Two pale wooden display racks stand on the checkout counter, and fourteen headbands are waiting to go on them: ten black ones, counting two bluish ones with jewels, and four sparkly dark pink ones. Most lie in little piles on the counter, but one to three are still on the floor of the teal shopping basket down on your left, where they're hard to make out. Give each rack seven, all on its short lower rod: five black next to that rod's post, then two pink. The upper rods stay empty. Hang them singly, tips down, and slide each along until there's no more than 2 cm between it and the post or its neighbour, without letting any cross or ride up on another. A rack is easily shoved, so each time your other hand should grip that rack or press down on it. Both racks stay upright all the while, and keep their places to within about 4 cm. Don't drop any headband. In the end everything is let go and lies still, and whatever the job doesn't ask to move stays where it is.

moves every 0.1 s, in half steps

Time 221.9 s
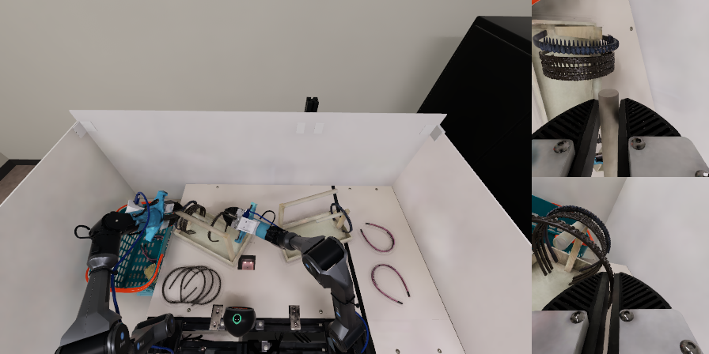C550 R464698368414511549539452578004 L428677355530571563531430564017

R486502492509492506497
R486502492509492506497
R486502492509494506497
R486500492509494506497
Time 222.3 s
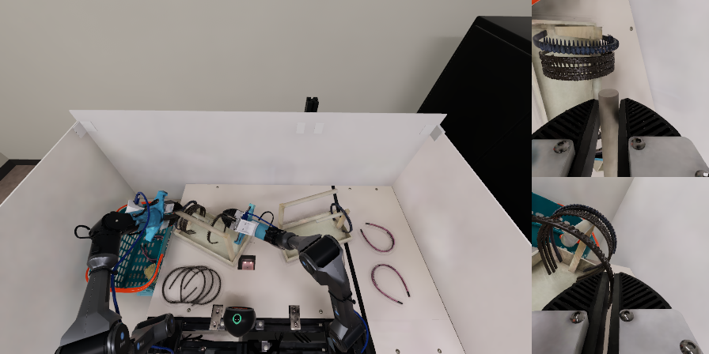C550 R462700367412510547536450579004 L428677355530571563531430564017

R490496494507496505497
R493492497507496505497
R496488498504498506497
R496490498504498506497
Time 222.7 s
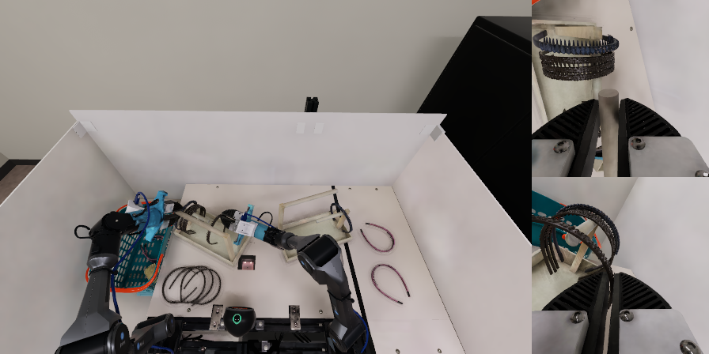C550 R461700366412510546535448578004 L428677355530571563531430564017

R499490497504498506497
R499490497504498506497
R498492499
R500496500
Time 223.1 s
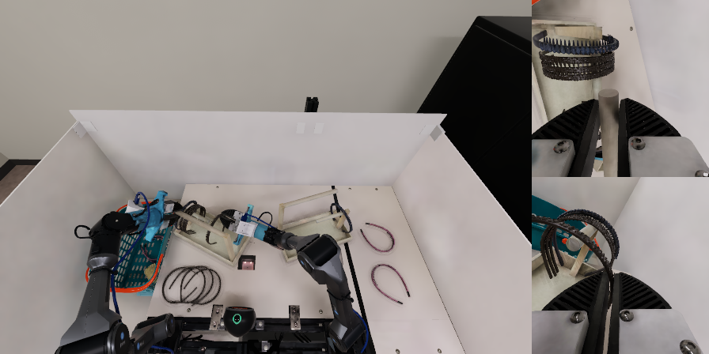C550 R461699366411507545535448578004 L428677355530571563531430564017

hold
hold
hold
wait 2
R494500504503510499497
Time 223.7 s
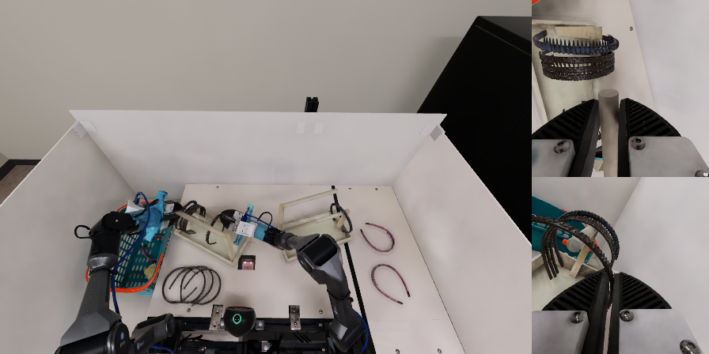C550 R461699366411506545536448577004 L428677355530571563531430564017

R488498508504518500497
R469502518504516500497
R457510526501512498497
R449514531497506497497
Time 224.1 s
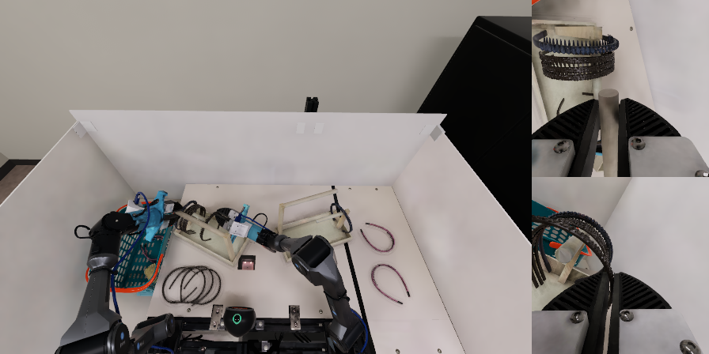C550 R455698368414503551541445573004 L428677355530571563531430564017

R448514533
R463510522
R468510519
R469506518
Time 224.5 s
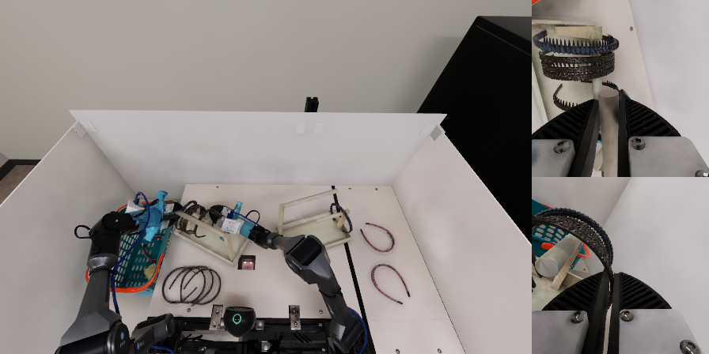C550 R448699372415504552541444572004 L428677355530571563531430564017

R474506515
R478508512
R480510511
R483510510
